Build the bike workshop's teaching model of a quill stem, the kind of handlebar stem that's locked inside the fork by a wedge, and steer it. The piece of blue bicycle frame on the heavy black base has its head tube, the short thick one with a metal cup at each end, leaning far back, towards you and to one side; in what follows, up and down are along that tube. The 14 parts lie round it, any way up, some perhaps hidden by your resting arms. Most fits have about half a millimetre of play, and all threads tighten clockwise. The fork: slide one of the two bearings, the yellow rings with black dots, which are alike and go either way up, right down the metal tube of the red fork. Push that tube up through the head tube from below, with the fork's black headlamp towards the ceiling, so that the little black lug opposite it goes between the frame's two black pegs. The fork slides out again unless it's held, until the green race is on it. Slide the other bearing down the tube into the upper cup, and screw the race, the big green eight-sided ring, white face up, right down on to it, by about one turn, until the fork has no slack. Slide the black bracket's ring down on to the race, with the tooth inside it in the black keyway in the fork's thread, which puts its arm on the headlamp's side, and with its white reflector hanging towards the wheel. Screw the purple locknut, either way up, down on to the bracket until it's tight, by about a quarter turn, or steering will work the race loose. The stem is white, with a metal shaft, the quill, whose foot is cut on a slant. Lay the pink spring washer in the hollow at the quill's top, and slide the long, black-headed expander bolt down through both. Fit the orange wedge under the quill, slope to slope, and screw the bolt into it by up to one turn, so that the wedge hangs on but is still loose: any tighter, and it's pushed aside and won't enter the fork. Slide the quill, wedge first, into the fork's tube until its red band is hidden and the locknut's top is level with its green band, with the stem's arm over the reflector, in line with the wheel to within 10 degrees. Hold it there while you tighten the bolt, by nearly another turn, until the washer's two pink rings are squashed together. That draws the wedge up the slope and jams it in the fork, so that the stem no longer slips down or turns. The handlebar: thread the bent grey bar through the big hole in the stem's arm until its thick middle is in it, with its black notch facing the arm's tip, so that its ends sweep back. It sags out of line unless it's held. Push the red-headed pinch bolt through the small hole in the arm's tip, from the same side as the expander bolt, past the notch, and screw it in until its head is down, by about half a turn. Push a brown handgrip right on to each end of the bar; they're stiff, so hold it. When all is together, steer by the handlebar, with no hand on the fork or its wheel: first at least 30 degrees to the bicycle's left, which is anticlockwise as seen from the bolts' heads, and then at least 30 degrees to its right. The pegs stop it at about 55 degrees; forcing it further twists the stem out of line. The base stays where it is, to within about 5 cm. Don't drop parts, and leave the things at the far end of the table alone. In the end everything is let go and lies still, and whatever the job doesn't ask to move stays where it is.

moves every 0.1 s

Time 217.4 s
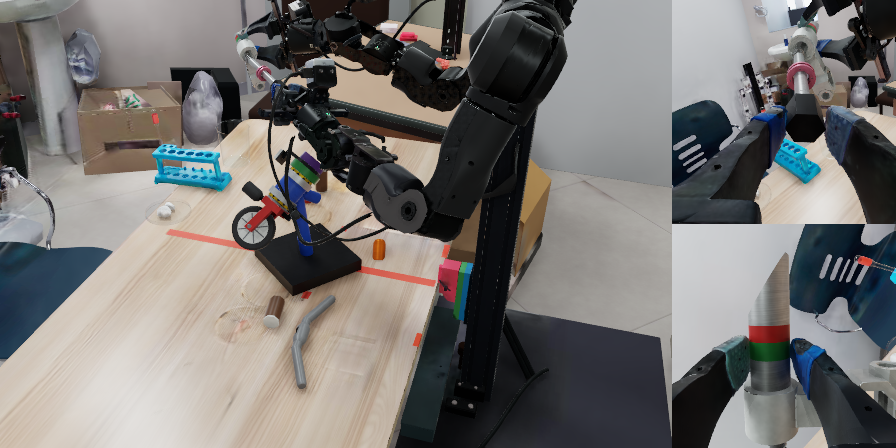C533 R454609581405515526522594525024e549618544 L474616535450486585581526552024e530622447

R497503494
R496503493499498500490
R495502493
R496502493499496499490
R497501494499494499490
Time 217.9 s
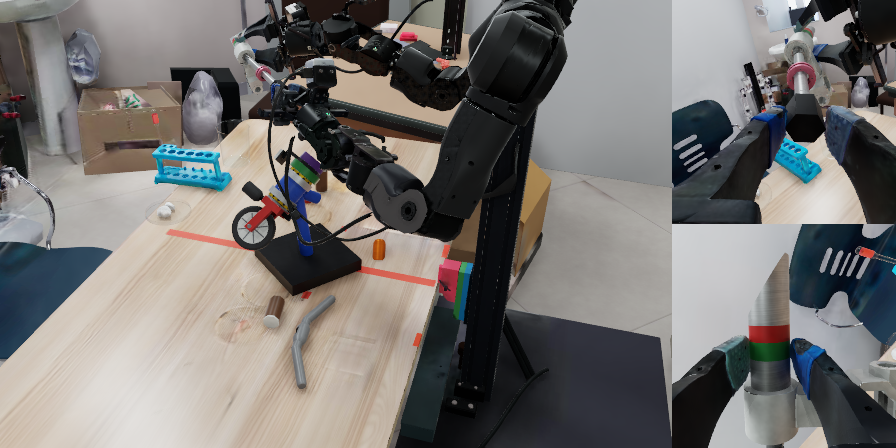C533 R452610579404516523522594524024e548617545 L473616535450486585581526552024e530622447

R497501494499492499490
R498500495499492499490
R498500495499492498490
R499501494498492498490
R499501494498492499490
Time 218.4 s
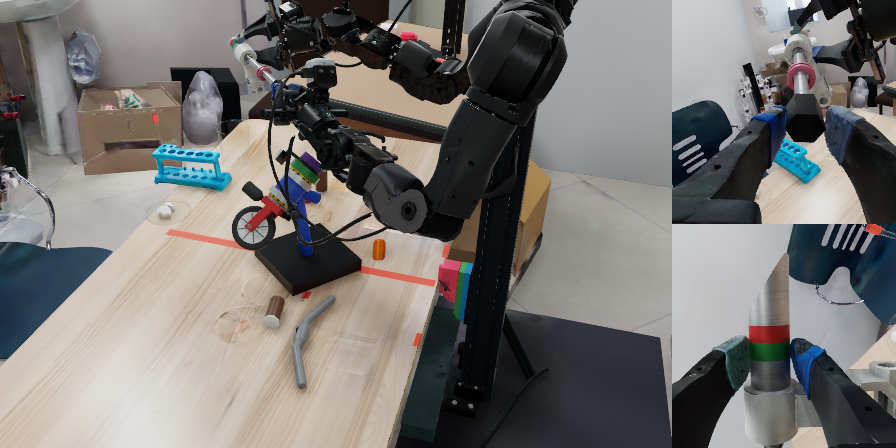C533 R452610578402519510521594525024e548616548 L474615535450486585581526552024e530622447

R499501494499492499490
R501500495499496499490
R503500497e499502494
R502500496e499502493
R500500497
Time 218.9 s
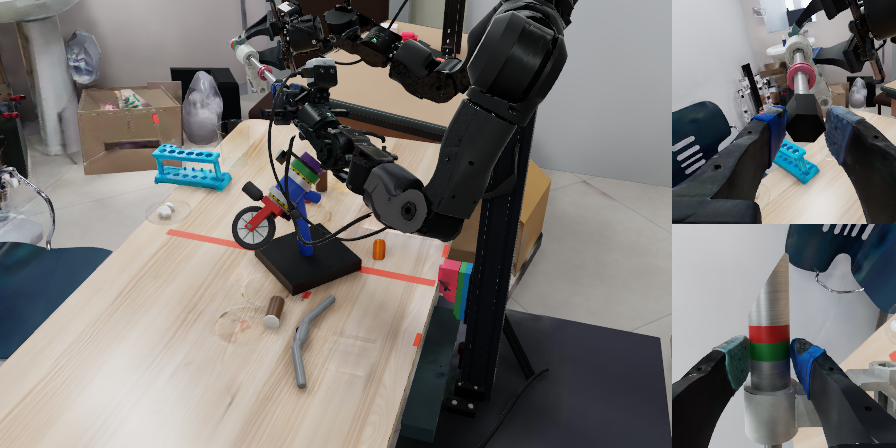C533 R452611577402521505521594526024e548616549 L474615535451486586582526551024e530622447

R500500498
R500500498
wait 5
R501500498
R503501497
R503501496
R502501496
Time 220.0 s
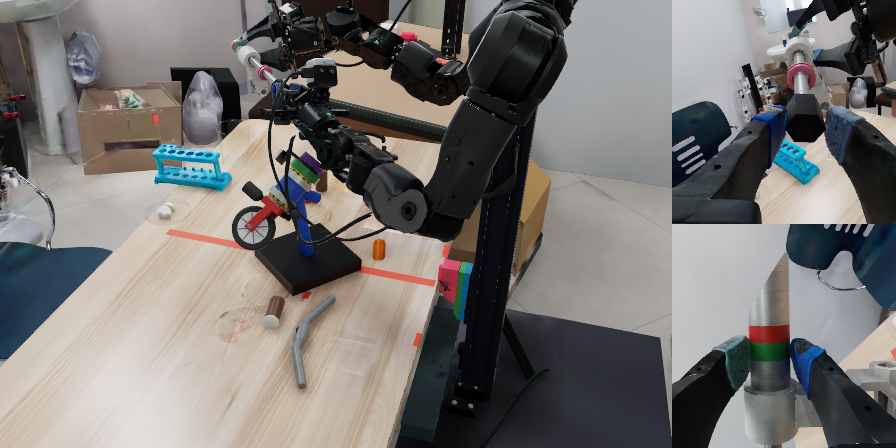C533 R453611575402520505521595525024e549616548 L474615535450485586582526552024e530622447

R503501495
R504501494
R503501495
R502501496
R503501495
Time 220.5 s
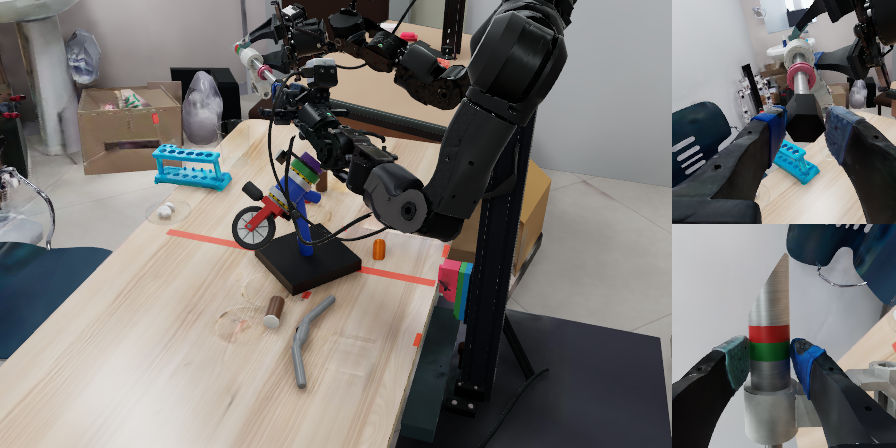C533 R454611573402521504521595524024e550618546 L474615535451485586582526552024e530622447

R503501494
R503501494
R503501494
R503501495
R503501494
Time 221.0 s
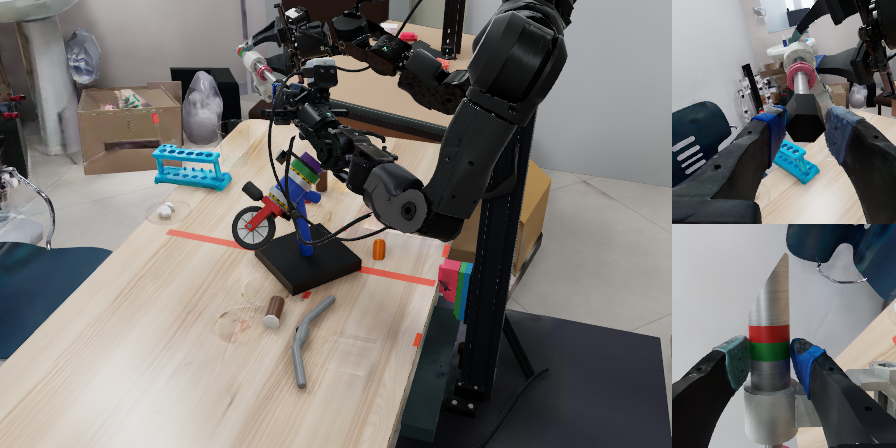C533 R456611570402521504521595524024e552619544 L474615535451485586582526552024e530622447

R503501494
R503501495
R503501495
R503501494
R503502494
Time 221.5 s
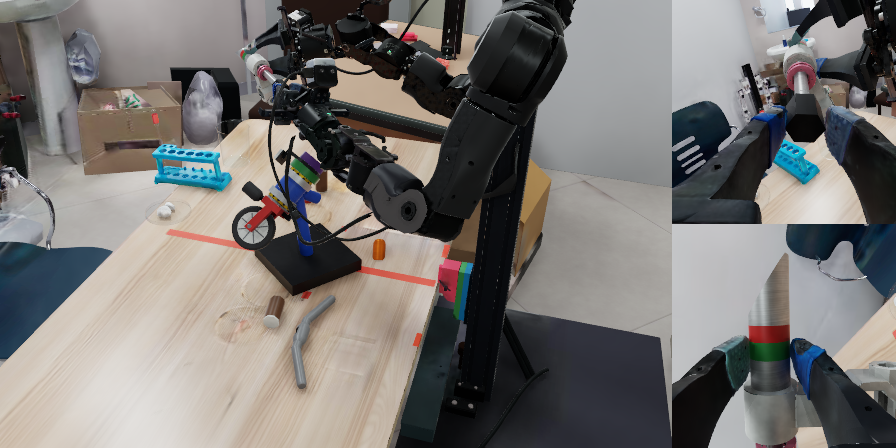C533 R458612567402521504521595524024e554621543 L474615535450485586582526552024e530622447

R503501494
R503501494
R503501495
R503501495
R503502494
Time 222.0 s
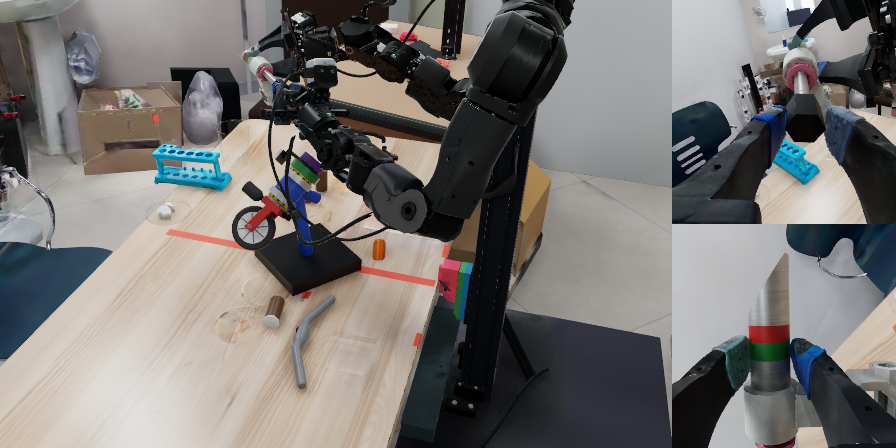C533 R459612565402521504521595525024e555622541 L474615535451485586582526552024e530622447

R503502494
R503502494
R503501494
R503501495e505502502
R503501494e506502503
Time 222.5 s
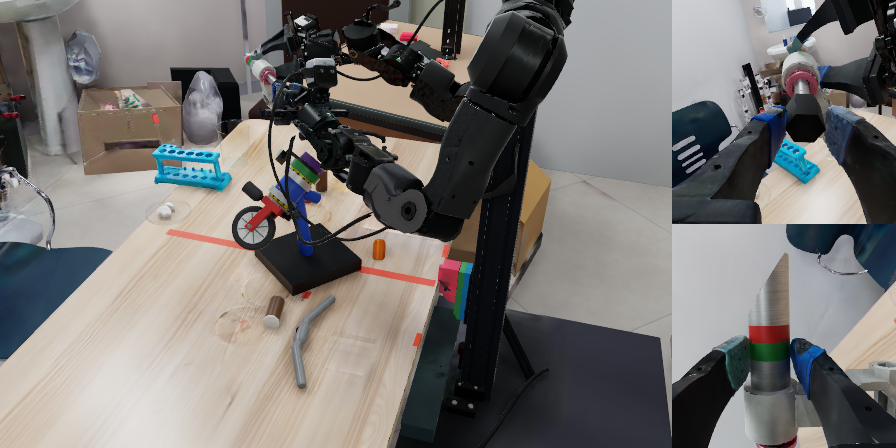C533 R461612562402521504521595524024e557623540 L474615535450486586582526552024e530622447

R503501493
R503501495
R503501495
R503501494
R503501494
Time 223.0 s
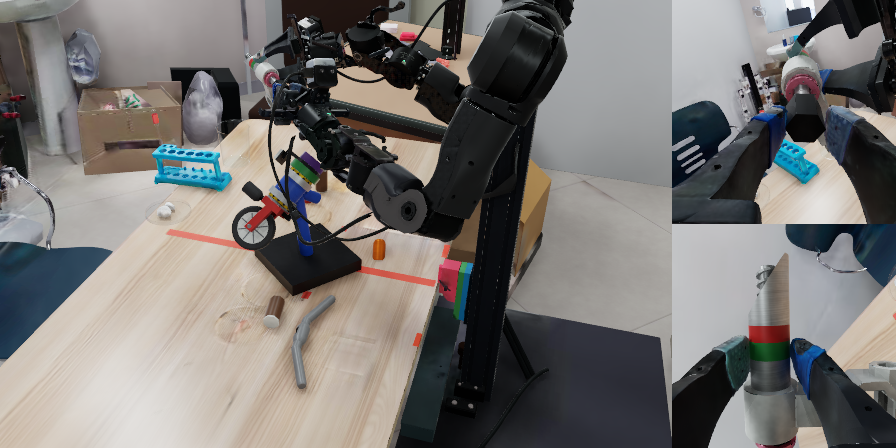C533 R462613559402521504521595525024e559624539 L474615535451486586582526552024e530622447

R503501494
R503502493
R503501494
R503501494
R503501494
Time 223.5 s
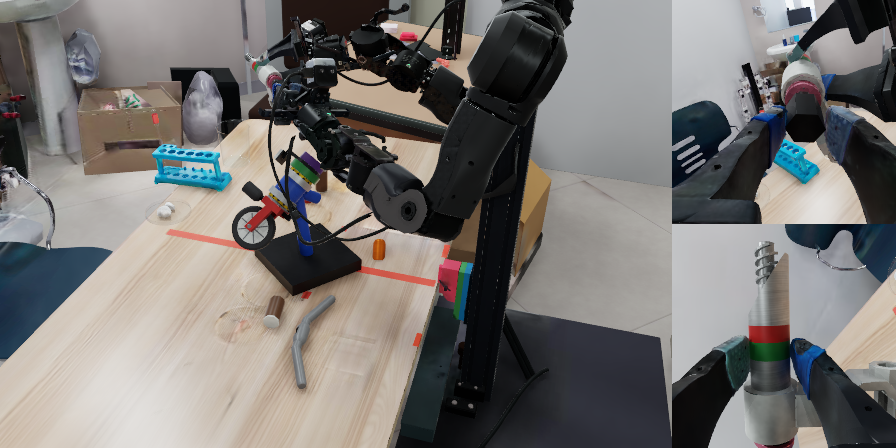C533 R464613557402521504521595525024e561625538 L474616535450486586582526552024e530622447

R503501494
R503501494
R503501492
R503501492e505501502
R502501494e504501504
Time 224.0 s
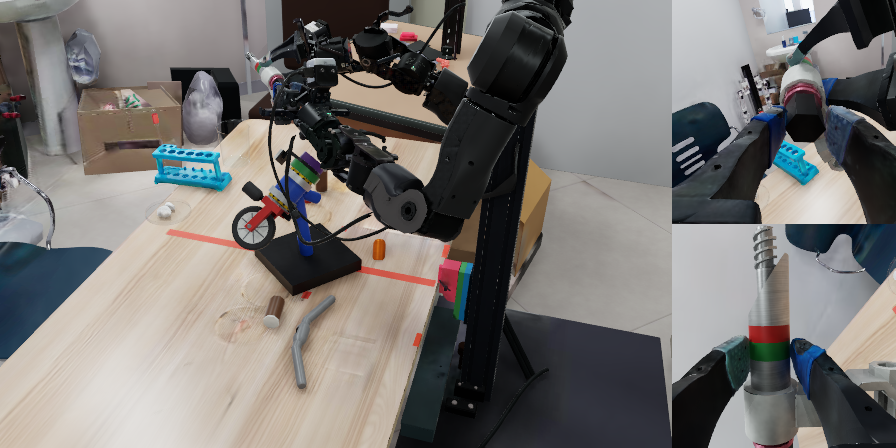C533 R465613555402520507521595525024e563625537 L474615536451485586582526551024e530622447

R500501495
R500502495
R500501495
R500501495
R500501495
R500501496
R500501496
R500501496500498500521
R500501496500498500521
R513499498501499499517 L497500497
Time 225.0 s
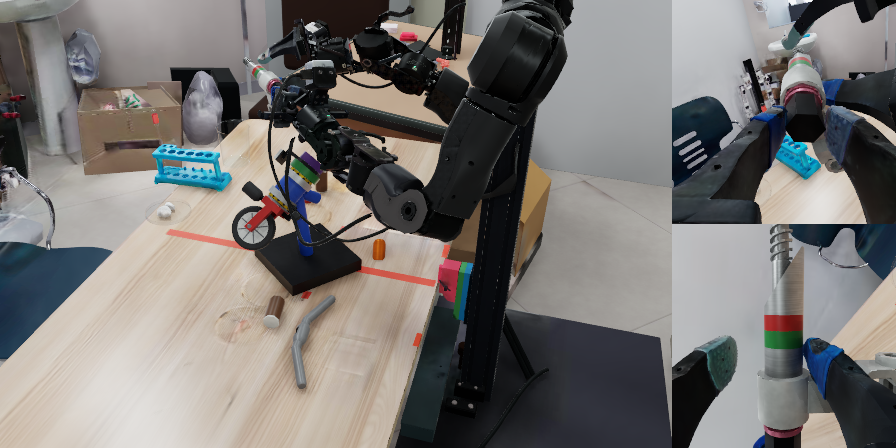C533 R466613553402520504520595526042e564625538 L473617535449487585581526552024e530622447

R526497504503500499500 L497496496
R534500511510498499496 L495495495502502501490
R536505520517498499500 L495494496
R529514526523495498500 L498493498
R521521527527493496500 L500494500
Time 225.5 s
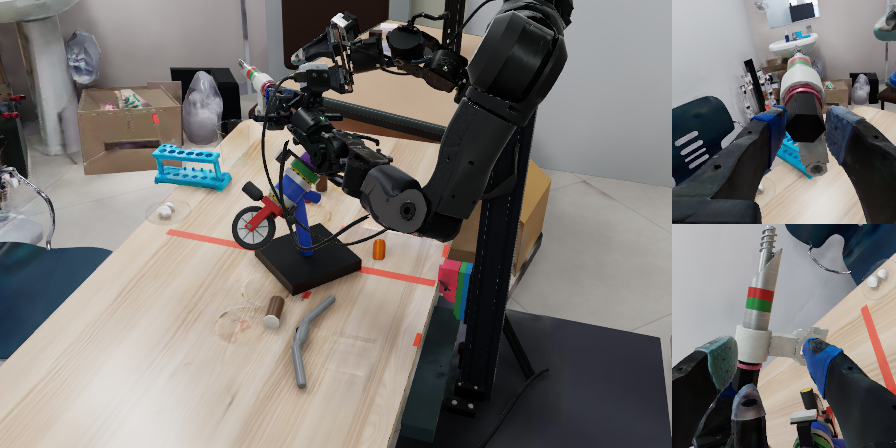C533 R479613557402519500517587545040e577626544 L471617533449487585581526552024e529621446

R518529528527491493500e523492525 L501494500
R519535524525489490500e521490523 L501494500
R521544521522488486500 L501494501
R523551518519486484500 L502494501
R525559512513485481500 L501495500
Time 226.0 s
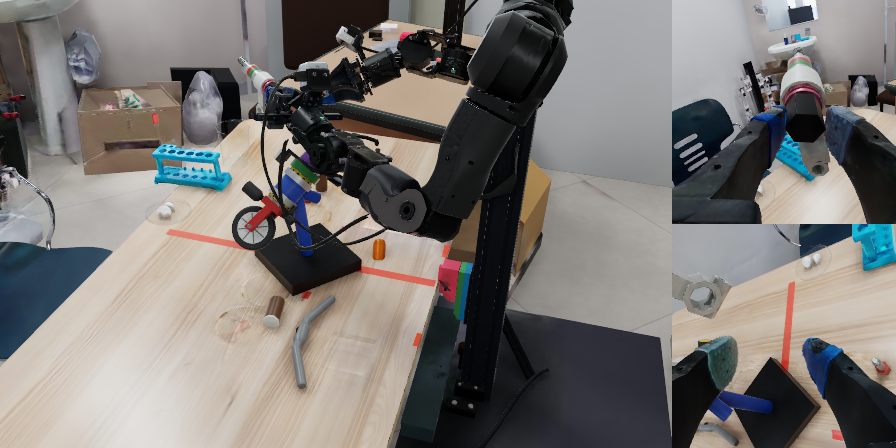C533 R489632565409540485512557582040e587620558 L471616533450486586582526552024e529621446

R527564507508486478500 L501497500
R526565498502486478500 L501498500
R523564492498487479500
R516556487498484482500
R511549485500482485500
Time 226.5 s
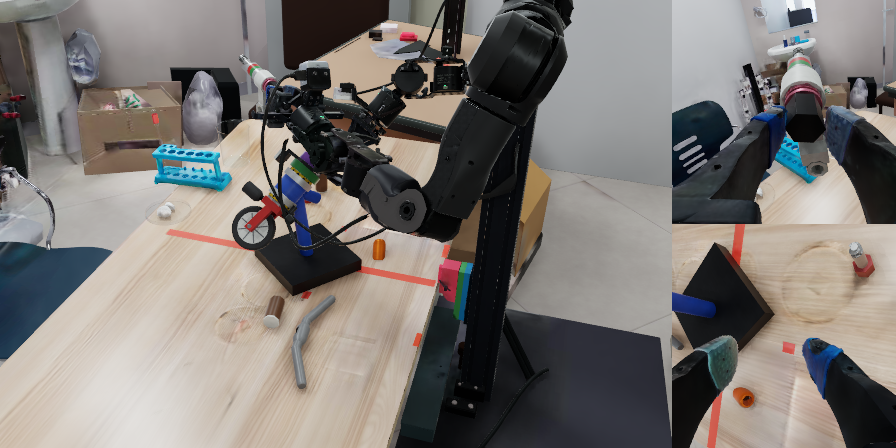C533 R499660560434566465507552585040e586618562 L472616533451485586582526552024e529621446

R505528492508480494500
R504511498513477500500
R508501497513475503500
R513500494513475502500
R521506486512474499500
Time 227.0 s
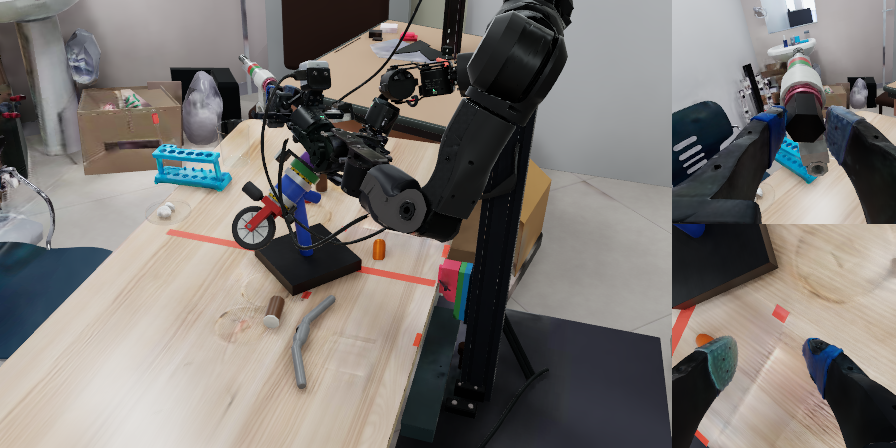C533 R505668552457577452467536587040e580616566 L472615533451485586582526551024e529621446

R523507479510473498500
R524511477509473497500
R524513476510474496500e493493508
R522514476511474495500e489494508
R521514477512473495500
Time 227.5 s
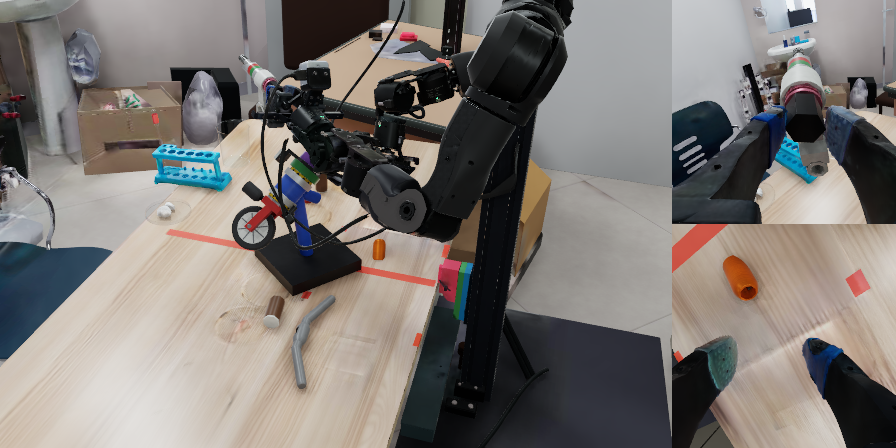C533 R518674538487587453431527567040e577614568 L472615533451485586582526551024e529621446

R514513480513474497500
R510512479514475498500
R504509483515476500500e476500496
R501507483515476501500e473498496
R493503488518476504500
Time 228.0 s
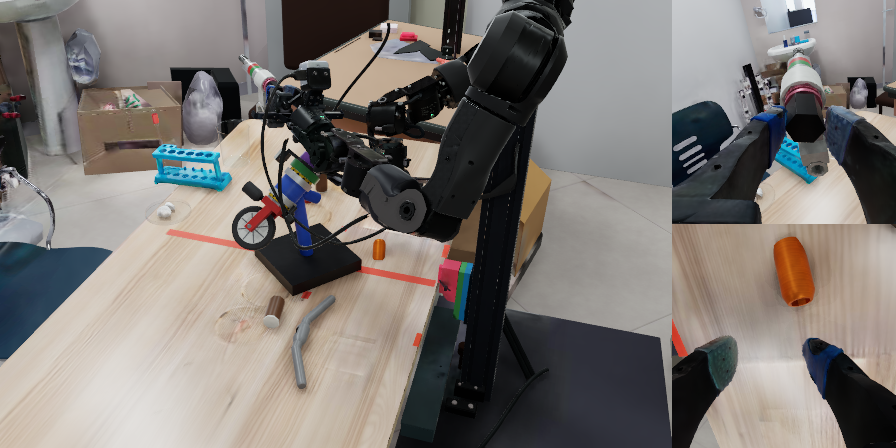C533 R523680527507597476408515536040e567615565 L472615533451485586582526551024e529621446

R488500488518477506500
R486498489516481506500
R487498491514484505500e475495491
R489498495510489504500e478493497
R490498500508492504500
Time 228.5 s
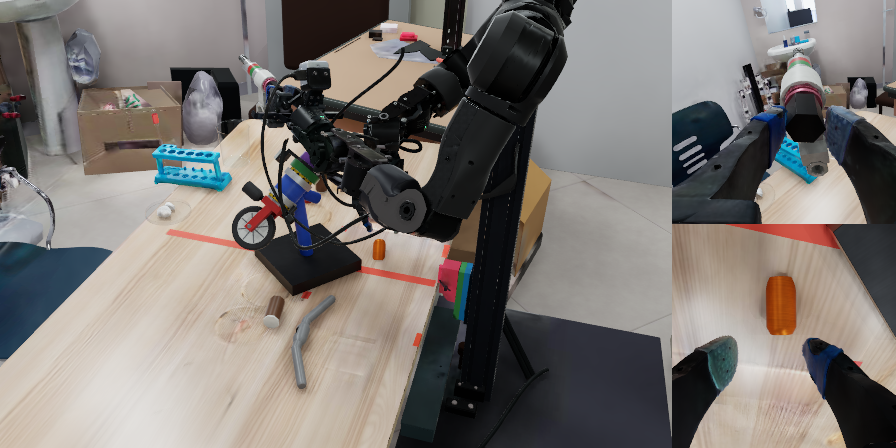C533 R520680521503600499400503509040e557616559 L472615533451485586582526551024e529621446

R494500502504497502500
R496500502
R496500503
R496500503
R497500503
R497500502
R498500502
R498500502
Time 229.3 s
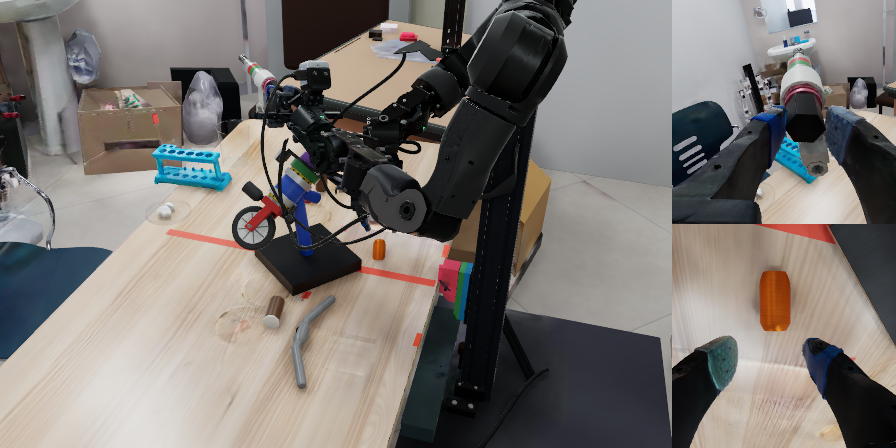C533 R519680521502600503400502507040e556615558 L472615533451485586582526551024e529621446

hold
hold
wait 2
R500508501501499503500
R500515501501498505500
R504518501501498503500
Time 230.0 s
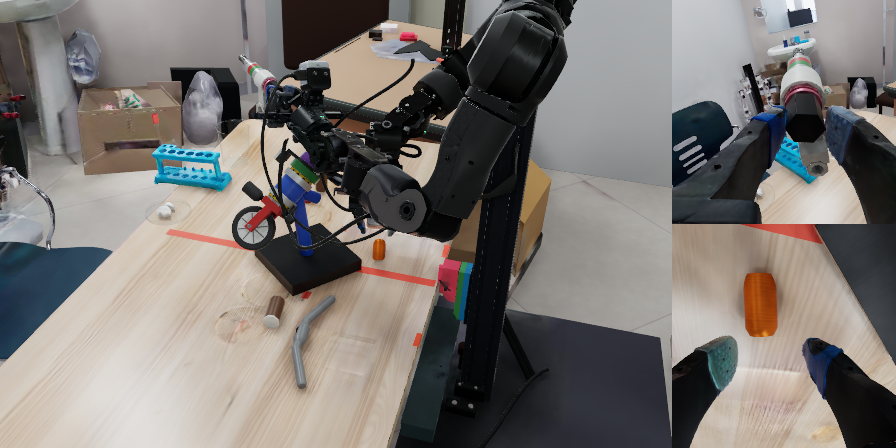C533 R517683522496600504400496505040e556616558 L472615533451485586582526551024e529621446

R505511500
R503508501
R502509499
R502510500
R503509499
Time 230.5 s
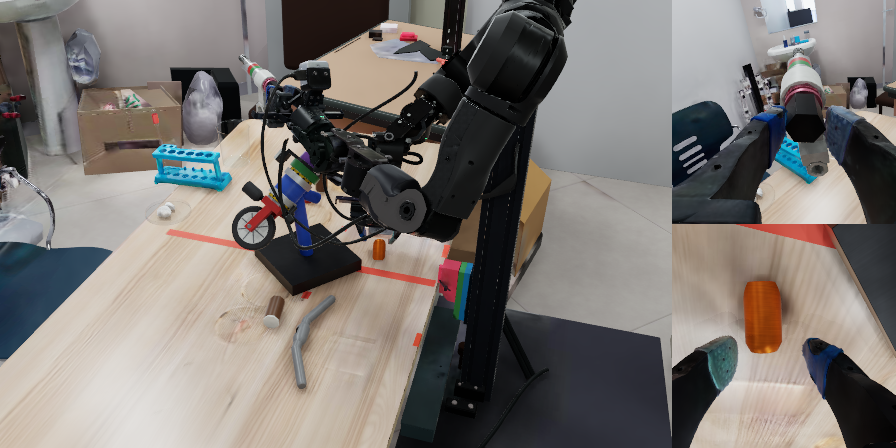C533 R518687523495600505400495505040e557617557 L472615533451485586582526551024e529621446

R502509500e505505494
R503508499e505506494
R503507498
R501504499499500499460
R502502499500500500460
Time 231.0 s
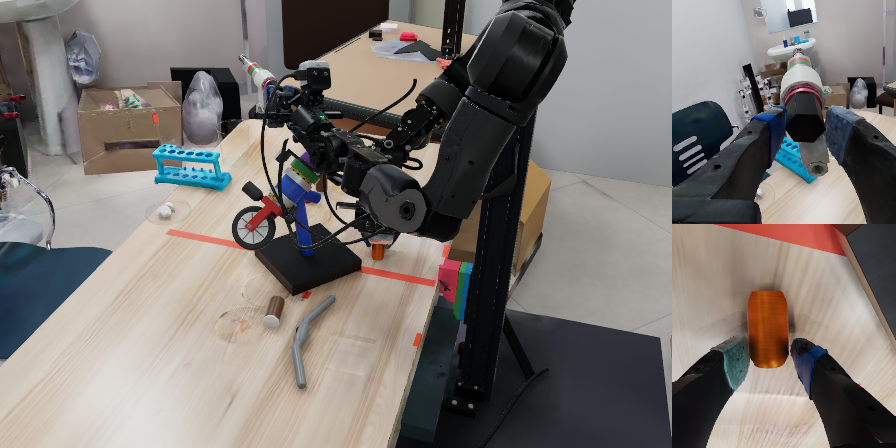C533 R518690523496600505400496505026e558618556 L472615533451485586582526551024e529621446

R501501500500500500475
R501501499500500500478
R502501499500500500478
R502501500500500500478
R502501499
R501501499
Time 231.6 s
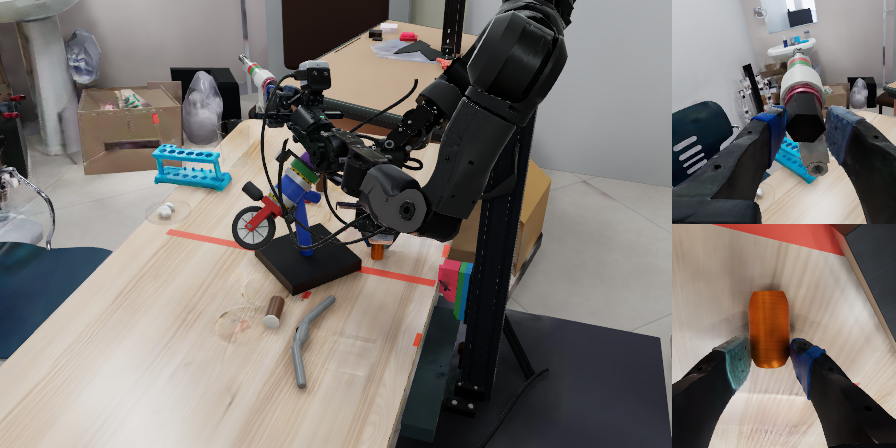C533 R518690523495600505400495505024e558618556 L472615533451485586582526551024e529621446

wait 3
R501483499
R501465499
R498472498
R495489499
R498498501
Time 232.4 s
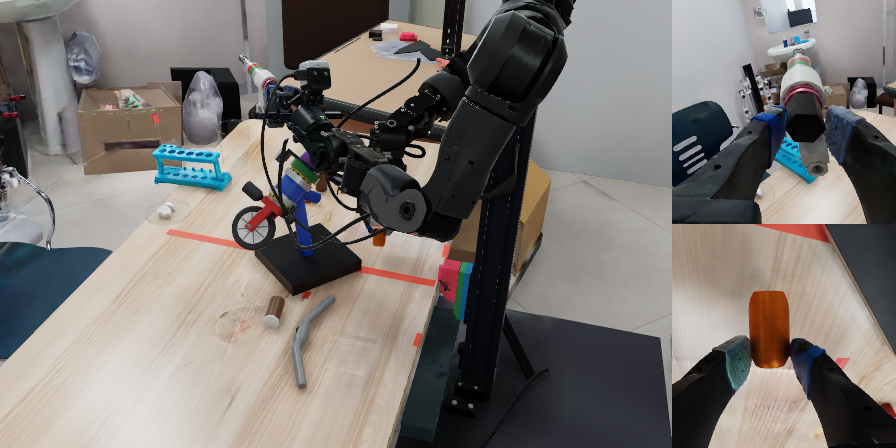C533 R518682522495600504400495505024e561616560 L472615533451485586582526551024e529621446

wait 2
R511501503494500502490
R523503506487500504490
R539501515481499507490
R545496518477498510490
R537490533481495514490
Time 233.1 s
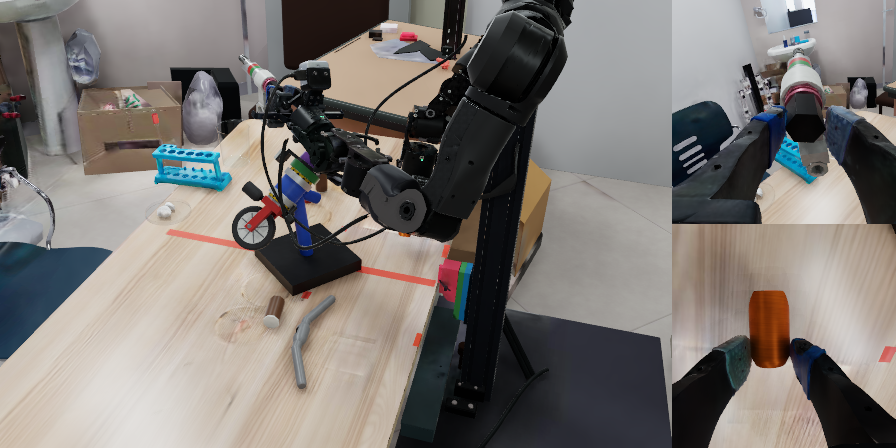C533 R531682528485597479401486507024e576609573 L472615533451485586582526551024e529621446

R524486542485493518490
R499487550492493521490
R483491554497493521490
R468489552500493522490e506494502
R460485550502493522490e500502499
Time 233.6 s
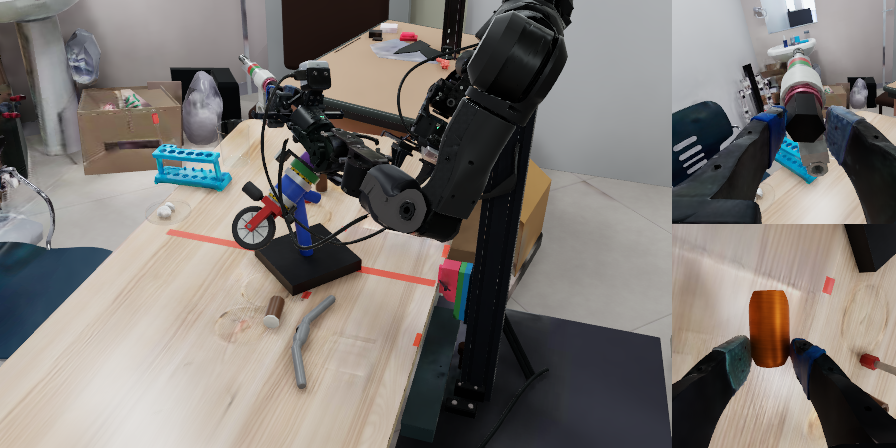C533 R529674550457580459413451497024e587594582 L472615533451485586582526551024e529621446

R456475542501491521490
R457470535501488519490
R456457527501486519490
R460452520501484517490
R468445510500481514490
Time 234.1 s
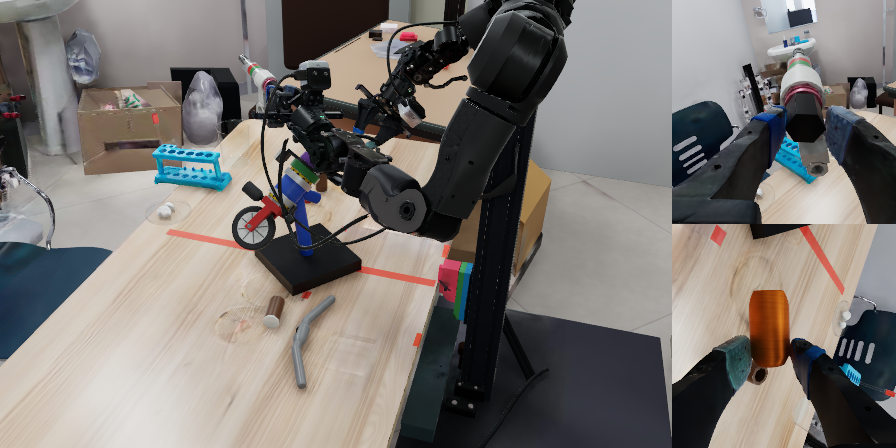C533 R510655565445562444438425477023e581593583 L472615533451485586582526551024e529621446

R473440505500480511490
R481437500501480507490
R485436498502482505490
R483439504505488501490
R478442512507494499490
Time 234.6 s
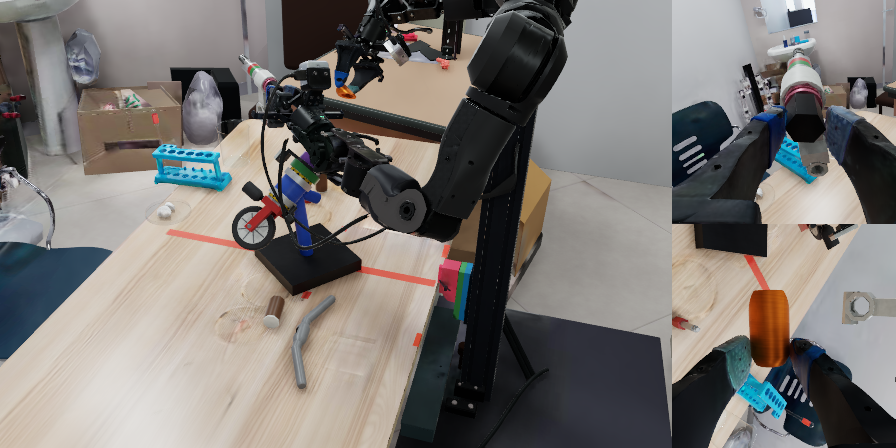C533 R503629566460561432452423459023e573588585 L472615533451485586582526551024e529621446

R481462510505500500490
R487483506504504501490
R495498503503503499490
R496498500502501500490
R497498500
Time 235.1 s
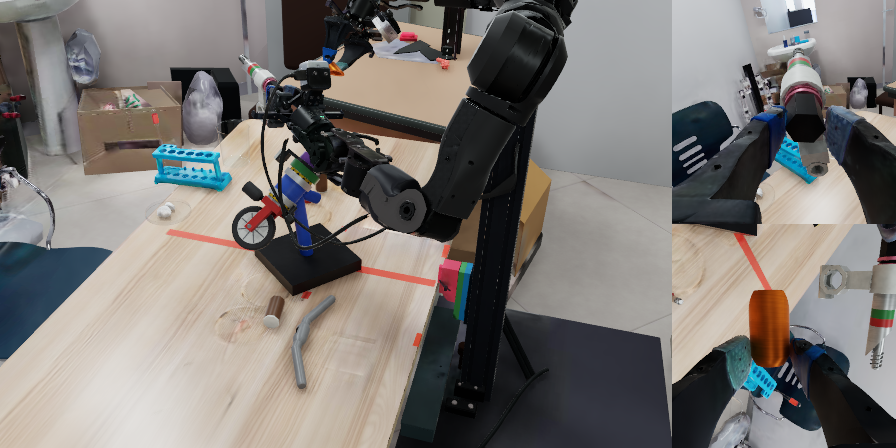C533 R498619569459565437450426455023e569585585 L472615533451485586582526551024e529621446

hold
hold
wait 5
L508497498504501493490
L516494495507503487490
L526490491511505482490
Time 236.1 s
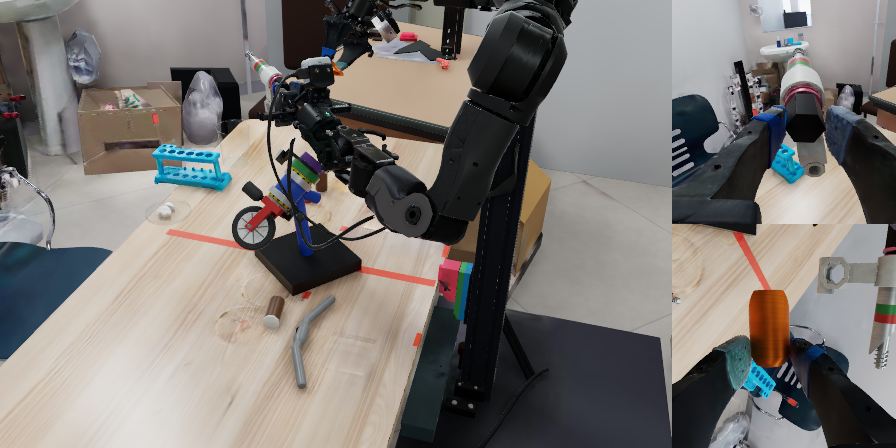C533 R497619569459566437451426455024e569585585 L476614532451485586585512551024e532622444

L530489489514505478490
L533490490515506476490
L532492492515506476490
L530498494514506476490
L528502495514506475490
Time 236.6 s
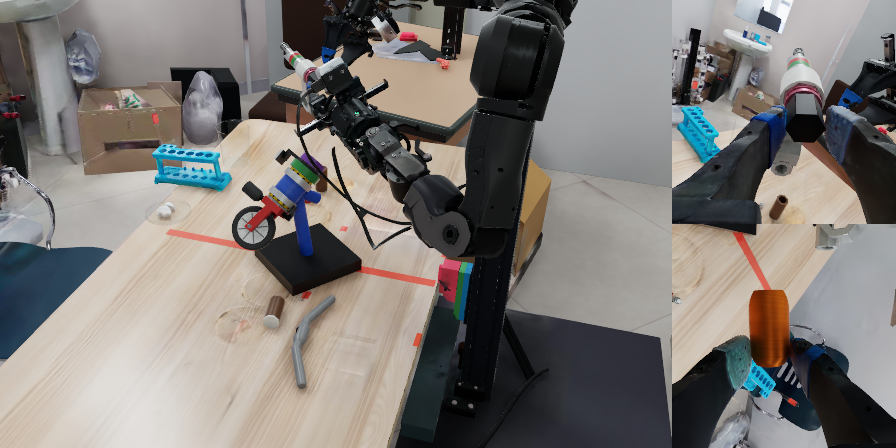C533 R497619569459566437451426455024e569585585 L490610529453482586586468540024e543624439

L526506497514506475490
L526507500515507476490
L526509502516507476490
L526510502516507475490
L525515504516507475490
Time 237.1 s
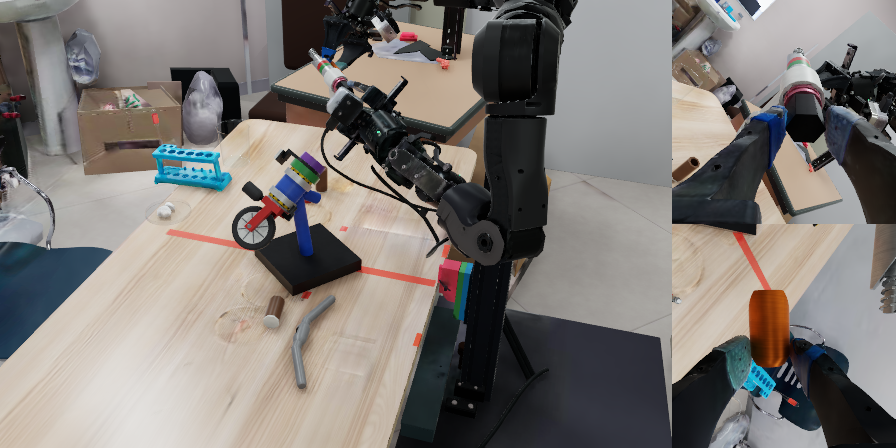C533 R497619569459566437451426455024e569585585 L504615529453479586562423515024e555625438

L523519506515507475490
L521525509515507475490
L520528511515507475490e522503516
L517527511513506478490e520503517
L514524509512505481490
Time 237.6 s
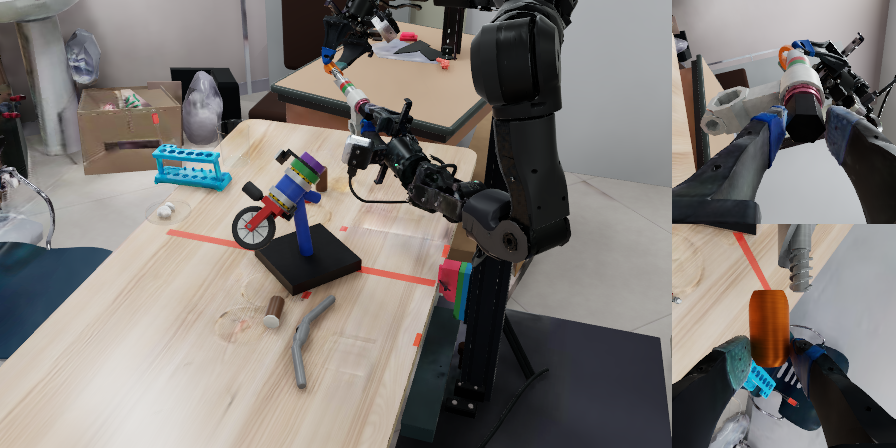C533 R497619569459566437451426455024e569585585 L513627533452477585525404488024e564626443

L510517506509504487490
L510511506506504491490
L508504505504503496490
L505499504502502499490e506500506
L504497503e506500505
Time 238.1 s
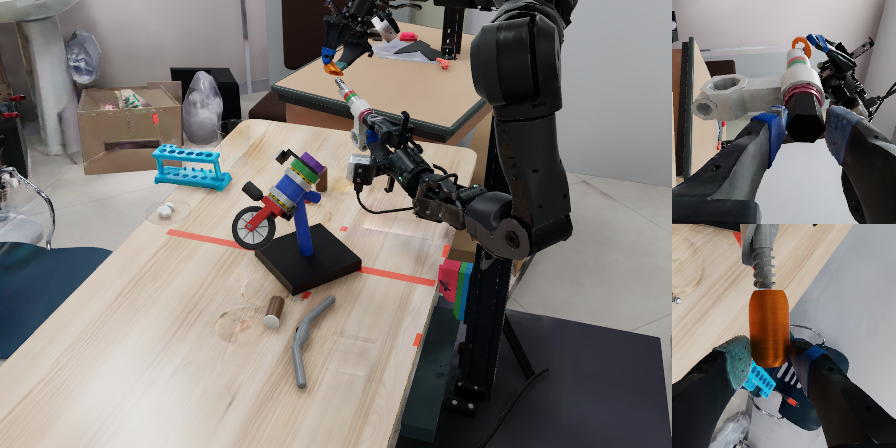C533 R497619569459566437451426455024e569585585 L515631534452477585514403482024e565626445

L502497501
L503498502
L504497502
L503498502
L502498501
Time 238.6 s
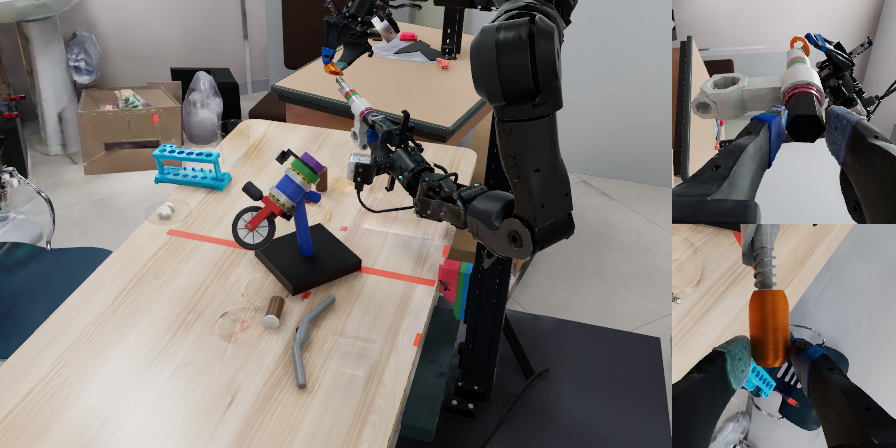C533 R497619569459566437451426455024e569585585 L515630535453477585514403481024e566626446

hold
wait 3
R502500499
R504500498
R505501496
R505502495
